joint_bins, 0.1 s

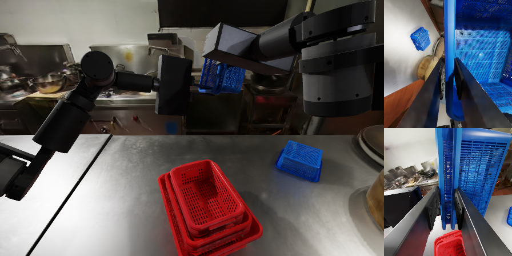R joints 50 91 138 81 64 -35 -65, 629 -71 488, 93 23 -29, 15 -95 -29, 19. L joints -13 91 131 39 83 63 -75, 677 -37 389, 34 -91 -23, 34 -11 93, 12. Torso joints 494. Base. Camera 134 -3 580, 86 3 -51, 3 -100 -1

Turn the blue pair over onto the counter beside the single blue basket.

128 128 128 127 130 129 109 1 142 127 125 144 135 108 122 0 128 128 128 128
